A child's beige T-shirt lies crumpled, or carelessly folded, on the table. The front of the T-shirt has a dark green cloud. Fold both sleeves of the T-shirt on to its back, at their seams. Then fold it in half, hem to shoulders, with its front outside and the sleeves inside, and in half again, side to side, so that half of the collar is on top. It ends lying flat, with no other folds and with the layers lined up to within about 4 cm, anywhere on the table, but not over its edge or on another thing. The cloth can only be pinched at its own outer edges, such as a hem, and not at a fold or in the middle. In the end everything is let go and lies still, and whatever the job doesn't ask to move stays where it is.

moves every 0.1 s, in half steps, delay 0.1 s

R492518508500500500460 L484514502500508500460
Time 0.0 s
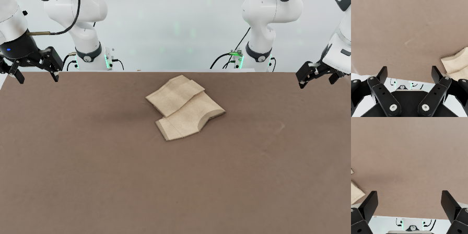C554 R412638376502600506400502496088e405583490 L604646380504598519401506489088e607585485

R482538516498500500460 L466526504498514502460
R472562526496500500460 L444542504498524502460
R462578536494500502477 L430554506496530504473
R460576548494498502493 L428554510494532504487
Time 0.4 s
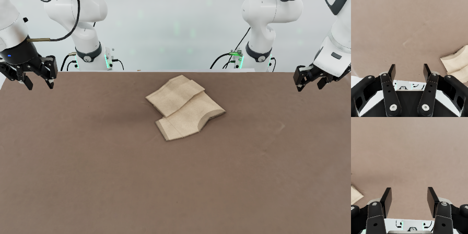C554 R410643376502600506400502497050e404583490 L600650380505598519400506495053e606585485

R458574556492498502500 L428556512494532504500
R456574560492496502500 L428554516494534506500
R454576560492496502500 L428552518494534506500
R462556552492496502500 L446536518494526504500
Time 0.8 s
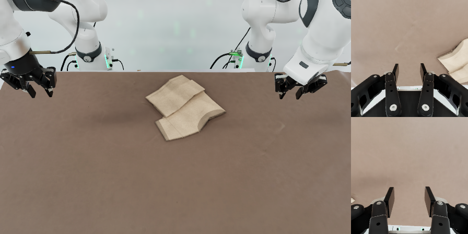C554 R405656380502600505400502497047e404582496 L588659380506598517401504511047e604585486

R464554548492496504500 L444538518494526504500
R464554546492498504500 L440540516494530506500
R460562548492498504500 L432548516494534506500
R468546540494496504500 L448536514494526506500
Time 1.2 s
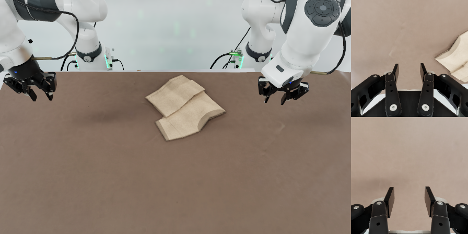C554 R401665385502600503400502497047e404581501 L579666381507599515403503525047e603585487

R470536536494496504500 L444538516494526506500
R474526532494496504500 L440540514494528506500
R474526530492496504500 L430548514494532506500
R478518526494496504500 L444538512496524506500
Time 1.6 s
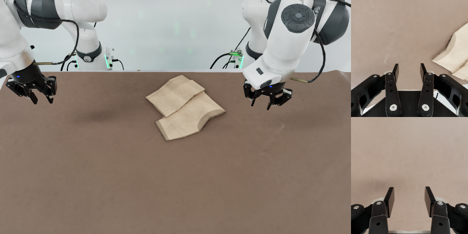C554 R398672388501600502400501497047e404581504 L571672383507599512407502538047e602585487

R482508524494496502500 L442542510496526506500
R486500518494496502500 L438546506496528506500
R488494514494496502500 L428554504494532506500
R490492514496498502500 L442544504496524506500
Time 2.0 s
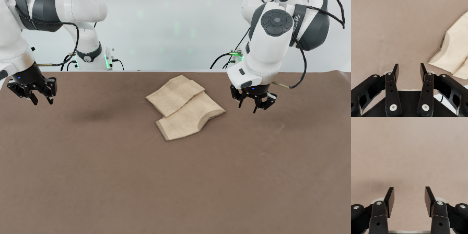C554 R397675390501600502400501497047e404581505 L562678384506599509413501550047e600585487

R490494514 L438548502496526506500
R490494512 L436550500496528504500
R494496510 L428558500496534506500
R498498506 L442546500498526504500
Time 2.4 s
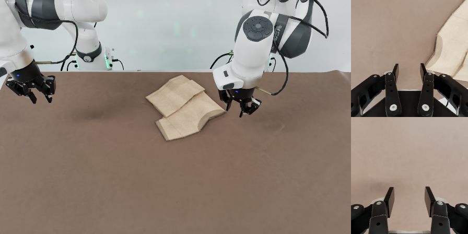C554 R395674391501600500400501496047e404581507 L553685386505600507420500561047e599586486

L440550500496528504500
L438552498496530504500
R500502496 L430558498494534504500
R500502496 L446546498496526502500
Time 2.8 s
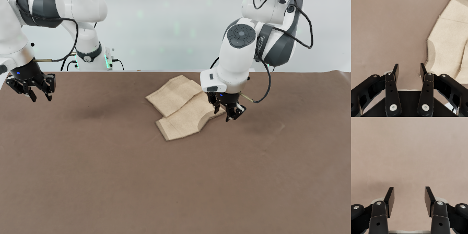C554 R395673392500600500400500496047e404581509 L543692387503600506429498571047e597587483

R500502496 L444548496494526500500
R500502496 L442550494494530500500
R500502496 L432556494492534502500
R500502496 L446546494494528500500
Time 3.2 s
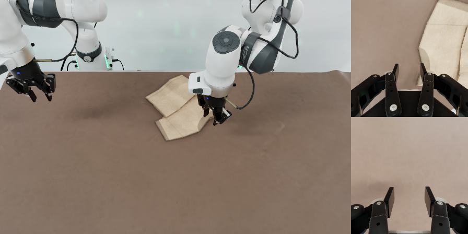C554 R395673392500600500400500496047e404581509 L534699388502600504439498579047e594589479

R500502496 L448546494494526500500
R500502496 L452542492494524500500
R500502496 L452536488494524502500
R500502496 L456534488494522502500
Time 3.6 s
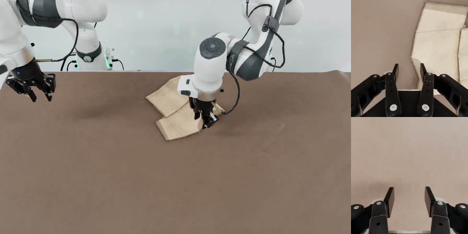C554 R395674392500600500400500496047e404581509 L527705389501600503449498586047e592591475

R500502496 L462528486496520500500
R500500494 L466524486496516500500
R500498494 L470518484496514500500
R500498496 L472516484496512500500
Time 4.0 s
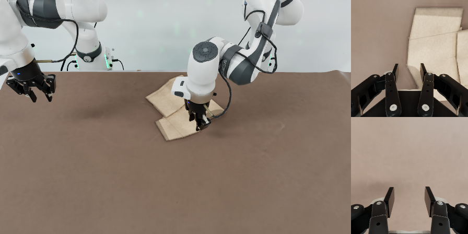C554 R395674392500600500400500496047e404581508 L522709390500600502455498590047e590593473

R500496496 L474514484494512500500
R500496496 L474514484494512500500
L474516484496512500500
L478512484496510500500
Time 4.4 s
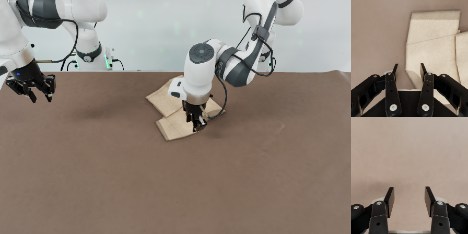C554 R395674391500600500400500496047e404581508 L520711390500600502459498591047e589593472

L482510484496508500500
L486506482496506500500
L488504484496506500500
L490502484496506498500
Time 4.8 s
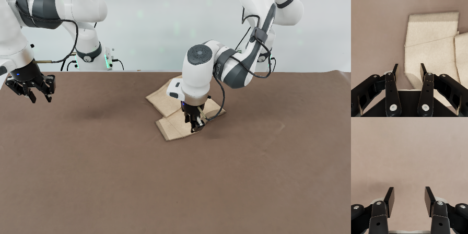C554 R395674391500600500400500496047e404581508 L518712390499600502461498592047e589594471

L490502484496504498500
L490504486
L492504490
L496504494
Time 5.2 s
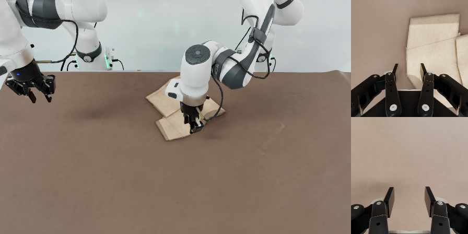C554 R395674391500600500400500496047e404581508 L517712389500600500463500593047e588595470

hold
hold
L504498502
L504496502
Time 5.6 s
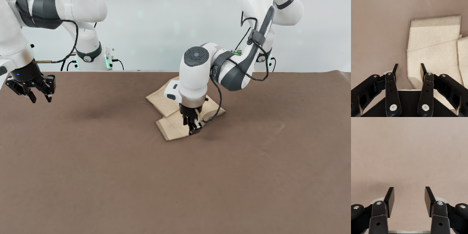C554 R395674391500600500400500496047e404581508 L517713388500600500463500593047e588595469

L504498502
L504498502
L504498502
L504498502
L502496502
L502496502
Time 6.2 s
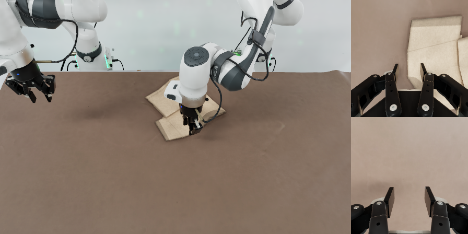C554 R395674391500600500400500496047e404581508 L517713388500600500462500593047e588595469

L502496502
L502496502
L502496502
L502496502
L502498502
L504498502
L504500504
L504500504
L502502504
L502502504
L502508504
L502512502
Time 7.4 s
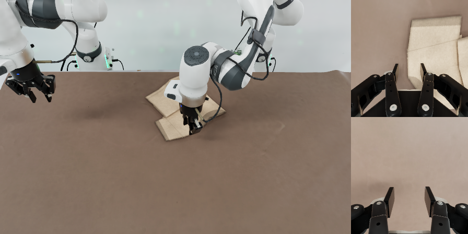C554 R395674391500600500400500496047e404581508 L517713388500600500462500593047e588595469

L502516500
L500520498
L496522496
L494526496
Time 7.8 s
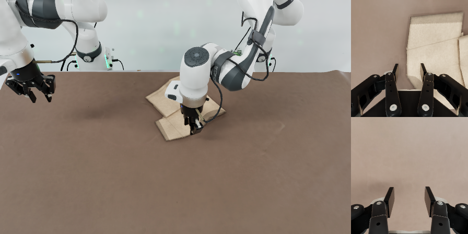C554 R395674391500600500400500496047e404581508 L518714389501600500462500593047e588595469

L492528496
L492530494
L490532492
L490534490
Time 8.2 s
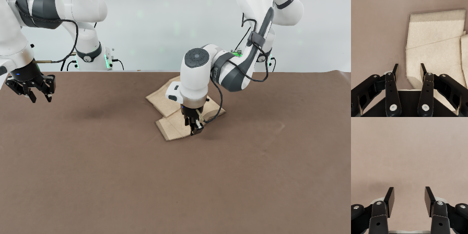C554 R395674391500600500400500496047e404581508 L519716390501600500462501593047e588595469

L488536490
L488538490
L486538490
L486536490
